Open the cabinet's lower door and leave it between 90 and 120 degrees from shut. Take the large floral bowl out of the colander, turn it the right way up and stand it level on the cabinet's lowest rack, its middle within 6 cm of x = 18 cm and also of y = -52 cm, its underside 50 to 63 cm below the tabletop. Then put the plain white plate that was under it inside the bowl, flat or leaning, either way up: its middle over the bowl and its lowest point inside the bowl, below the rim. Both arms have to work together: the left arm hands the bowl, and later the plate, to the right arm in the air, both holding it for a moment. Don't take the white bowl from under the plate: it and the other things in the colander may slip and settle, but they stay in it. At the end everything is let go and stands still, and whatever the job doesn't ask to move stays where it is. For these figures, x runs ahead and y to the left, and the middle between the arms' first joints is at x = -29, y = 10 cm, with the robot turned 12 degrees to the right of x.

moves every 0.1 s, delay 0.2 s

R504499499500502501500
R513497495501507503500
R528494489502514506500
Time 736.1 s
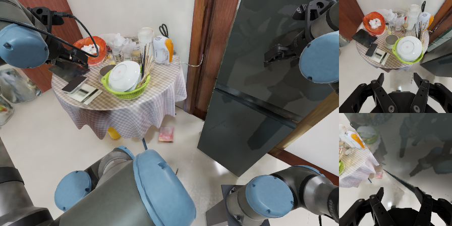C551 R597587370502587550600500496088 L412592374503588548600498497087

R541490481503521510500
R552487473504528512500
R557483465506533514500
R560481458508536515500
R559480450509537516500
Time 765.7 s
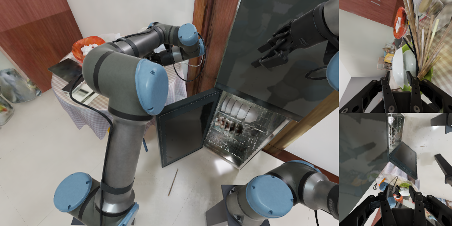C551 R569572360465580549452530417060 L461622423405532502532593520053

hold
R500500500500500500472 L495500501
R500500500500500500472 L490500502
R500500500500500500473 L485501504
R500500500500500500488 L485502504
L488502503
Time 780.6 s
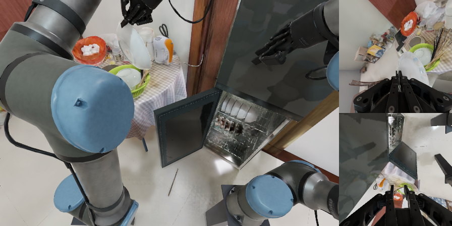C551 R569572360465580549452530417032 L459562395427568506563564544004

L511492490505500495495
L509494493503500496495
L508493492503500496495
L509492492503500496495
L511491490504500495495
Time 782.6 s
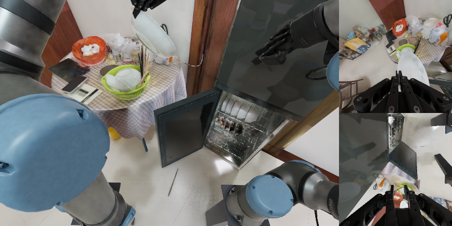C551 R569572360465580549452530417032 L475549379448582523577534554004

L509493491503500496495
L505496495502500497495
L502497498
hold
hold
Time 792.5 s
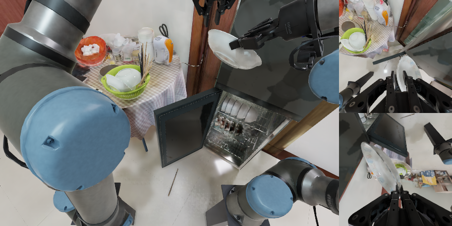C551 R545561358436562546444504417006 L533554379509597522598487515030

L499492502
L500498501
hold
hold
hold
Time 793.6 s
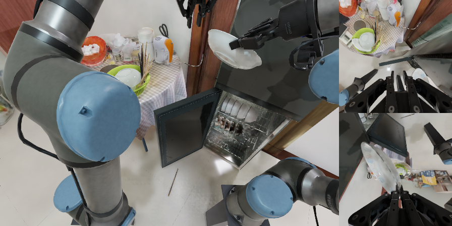C551 R545561358436562546444504417006 L515565394496599513594499533030

L372582532482471515500
L385572527484474513500
L392564507484477511500
L392562493484477510500
L405554492486480509500
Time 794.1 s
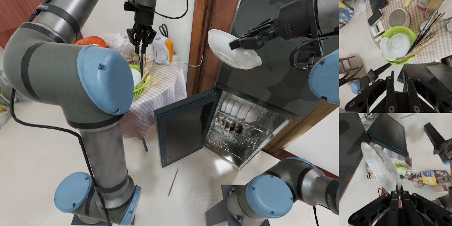C551 R545561358436562546444504417006 L465598411475595483570530564030

L433537487489485507500
L457524489493491504500
L463520490494492503500
L491505497
hold
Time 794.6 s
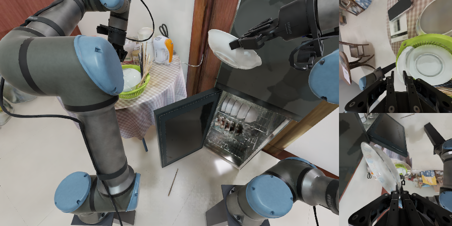C551 R545561358436562546444504417006 L429619407473587458548550573030

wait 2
R499508502
R498530507496500498494
R496564512492500497494
R497596513487501495494
R501621508485501495494
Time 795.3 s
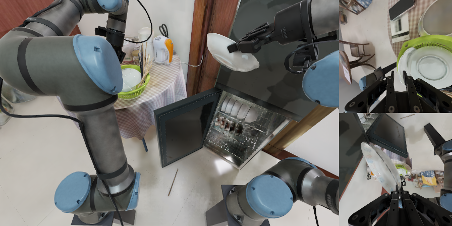C551 R545567359437564544445503417006 L428619406473587458547550573030

R506634498482501495494
R512639486481501495494
R516634473481501495494
R520622463482501496494
R520603459485501497494
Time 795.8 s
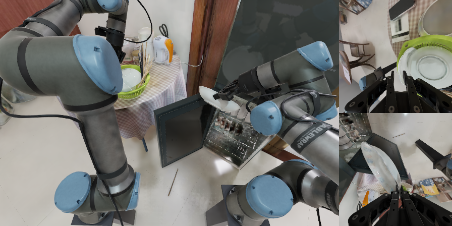C551 R547622359443577527443486419006 L428619406473587458547550573030

R517577462488501498494
R511548473492501499494
R506521487496501500494
R502506497
R501502499
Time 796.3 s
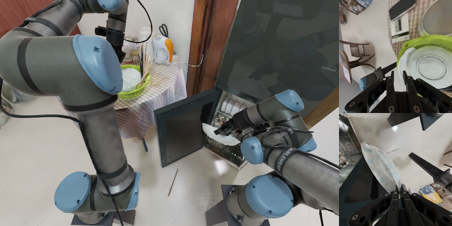C551 R554659344446583512441473424006 L428619406473587458547550573030

R501502499
R501502499
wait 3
R499502500
R497504504499501500494
R494507509498501501494
R491512515497502501494
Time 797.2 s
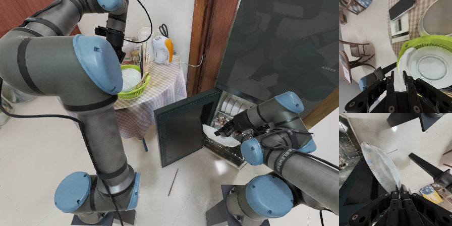C551 R554660344446583512441473424006 L428619406473587458547550573030

R488516519496503502494
R486521522495504502494
R485527522494504503494
R484532523494504503494
R484538521493505503494
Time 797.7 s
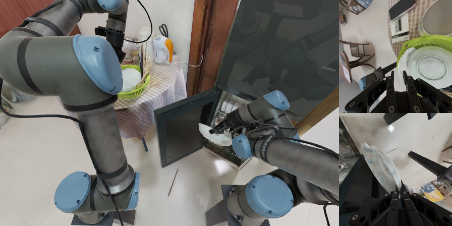C551 R549668351445583509439467428006 L428619406473587458547550573030

R485542519493505503494
R486547514492505503494
R488549511493505504494
R490551506492505503494
R492550501493505503494
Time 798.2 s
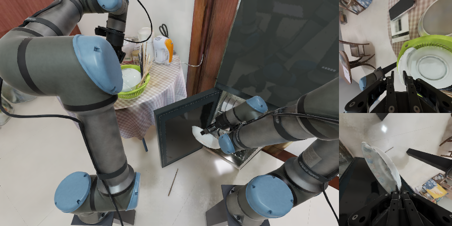C551 R543687359441581504435456437006 L428619406473587458547550573030

R493549497493505502494
R495546493494505503494
R497541491494504502494
R498535489494503502494
R499528490495503502494
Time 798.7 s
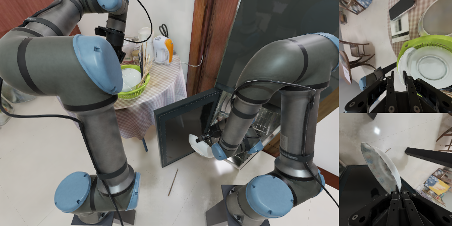C551 R540709359438579500433447448006 L428619406473587458547550573030

R499521491497502502494
R500513495
R500506498
hold
hold
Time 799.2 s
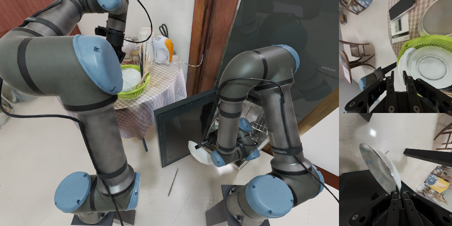C551 R540720355436577498432443453006 L428619406473587458547550573030

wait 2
R501503502500500499495
R505513508502501495494
R512528515505501491495
R519542522508502486495
R527551528510502483495
R533557532512503479495
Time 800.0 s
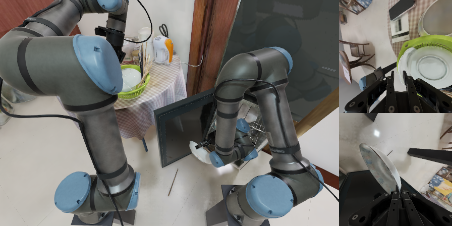C551 R542726358442582502428450452006 L428619406473587458547550573030

R539560534513503478495
R544560533514504476495
R548556531515504476495
R551550526515504476495
R551543522514504477495
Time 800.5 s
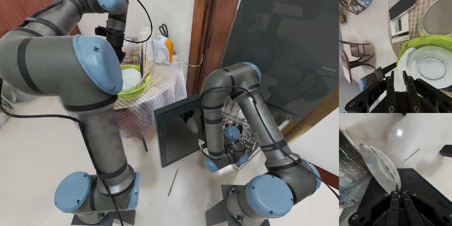C551 R559752373472594522415487450006 L428619406473587458547550573030

R549534517513504478495
R544526512512504481495
R538519508510503484495
R530513505508503488495
R518507503505502493495
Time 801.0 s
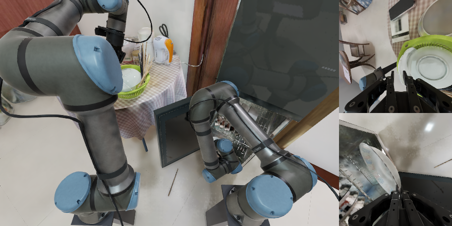C551 R579768381504591541413524456006 L428619406473587458547550573030

R508503501502501497495
hold
hold
hold
hold
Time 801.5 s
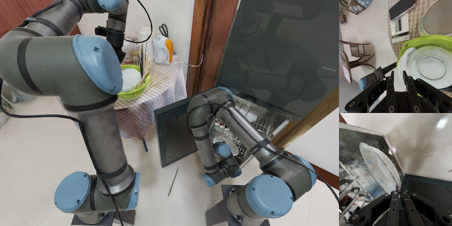C551 R587772382515587547415536460006 L428619406473587458547550573030

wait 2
R500503503501499500495
R501512511503497499495
R503526522507493499495
R507539531510490498495
R512546535513487496495
R518549536515487493495
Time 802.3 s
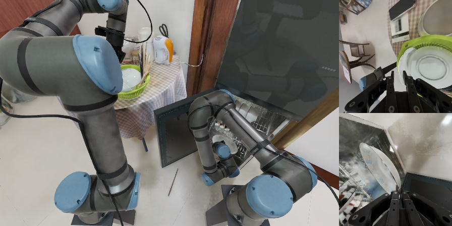C551 R587777388513584553418539458006 L428619406473587458547550573030

R524548532516486490495
R530545526517487488495
R533539517517489487495
R533533509517491486495
R530525503514493487495
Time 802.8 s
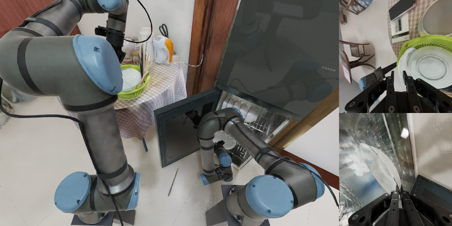C551 R597798403510567574434560455006 L428619406473587458547550573030

R524518499511495488494
R516510497507497493495
R506505497503499497495
R502502498
R499501498
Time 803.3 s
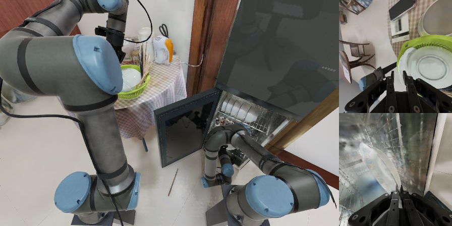C551 R608807405513550586450578463006 L428619406473587458547550573030

hold
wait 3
R502503502499499501495
R505506506497499502495
R508509510495499503495
R507508513495499504495
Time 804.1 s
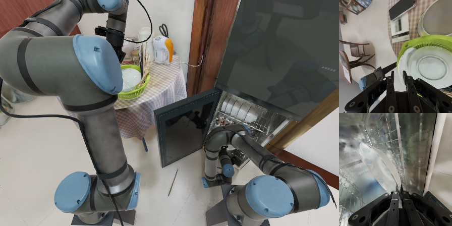C551 R609808405512550586449577462006 L428619406473587458547550573030

R506506510497499503495
R506506510497499503495
R507507511497499503495
R506505509497499503495
R503504506
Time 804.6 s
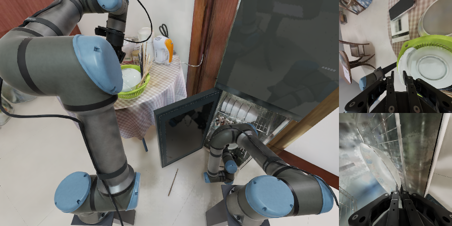C551 R612812409508557582446572456006 L428619406473587458547550573030

R501504503
R501506503
R501507501
R501505500
R501503500
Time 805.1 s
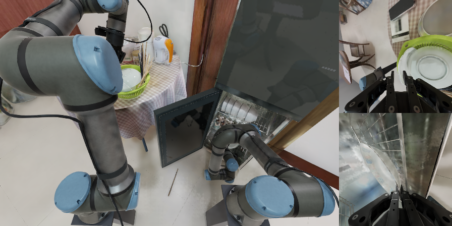C551 R613814411506558581445570454006 L428619406473587458547550573030

hold
hold
R501500500500500499514
hold
R501498500500500500510
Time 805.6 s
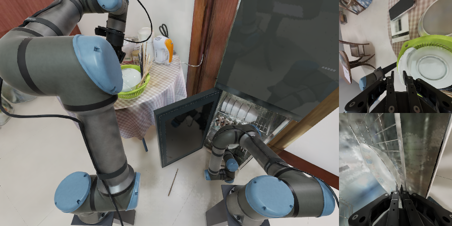C551 R613815411506558581445570454006 L428619406473587458547550573030

R499497500
R496492498
R493488497
R493489497
R493489497
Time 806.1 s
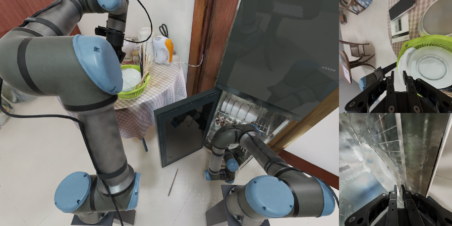C551 R613814410506558581445570454015 L428619406473587458547550573030

R493488497
R493489497
R495493498500500500509
R496497498500500500509
R496497498500500500509
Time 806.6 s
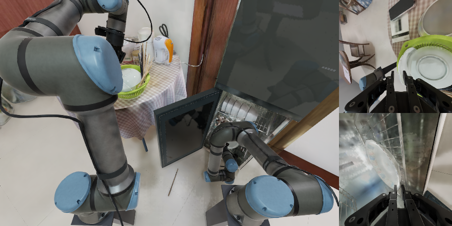C551 R610809408506558581445570454015 L428619406473587458547550573030

R497497498
R497498497
R497497498
R497498498
R498498498
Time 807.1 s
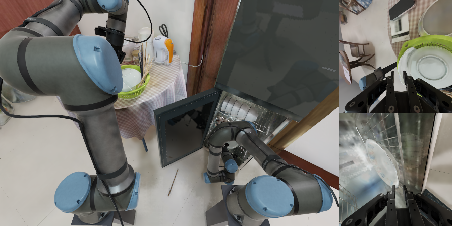C551 R608809407506558581445570454024 L428619406473587458547550573030

R498498499500500500507
R498499498500500500507
R498499498500500500507
R498499498
R498499497
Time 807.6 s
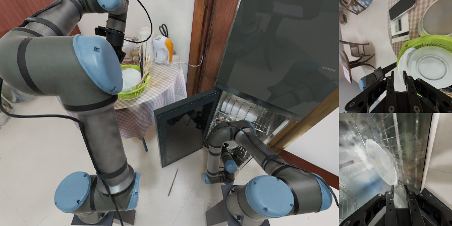C551 R607808406506558581445570454031 L428619406473587458547550573030

R498499498
R498500497
R498500498
R498500497
R498499497
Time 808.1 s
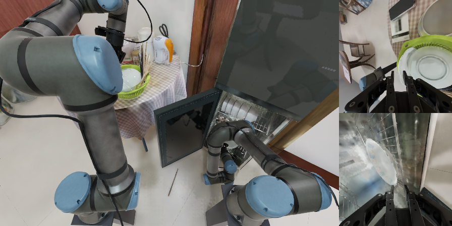C551 R606808405506558581445570454032 L428619406473587458547550573030

R499500498
hold
hold
hold
hold
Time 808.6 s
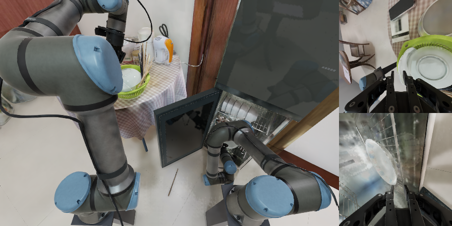C551 R606808404506558581445570454032 L428619406473587458547550573030

R497504495498501499500
R489511483494504497500
R482518469490506494500
R482517460489507491500
R489511463491506490500
R494504473494504492500
R498501488498502496500
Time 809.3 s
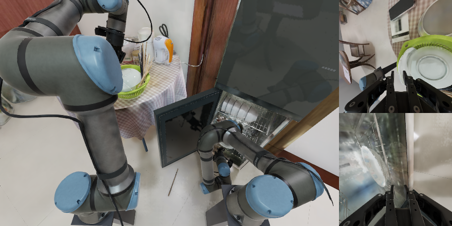C551 R601813393517566573447569450032 L428619406473587458547550573030

R499500497
R500500500
hold
hold
R499498502499500500500
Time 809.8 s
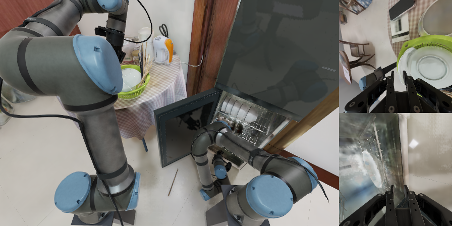C551 R600814388522567570450570449032 L428619406473587458547550573030

R495496506498499500500
R489492513495499500500
R483488520493499499500
R478482524490500499500
R475476525489499500500
R473469523487499500500
R474463519485499500500
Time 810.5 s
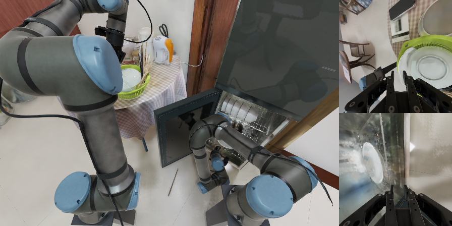C551 R595810394523573565451566443032 L428619406473587458547550573030

R476457512483500499500
R478450505483501499500
R482445494482501499500
R487440484482501499500
R493438473481502499500
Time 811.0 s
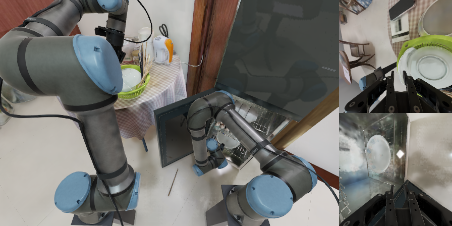C551 R583791400524587542452548427032 L428619406473587458547550573030

R498436463481503498500
R502436454481503498500
R507438446482503498500
R511442441483503498500
R514446439484503498500
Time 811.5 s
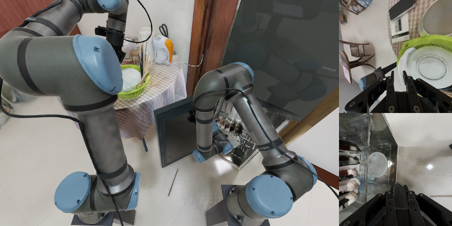C551 R581763384527595513450526417032 L428619406473587458547550573030

R516451440486503498500
R517457442487503497500
R516464448489503497500
R513472457491503498500
R510480468494502499500
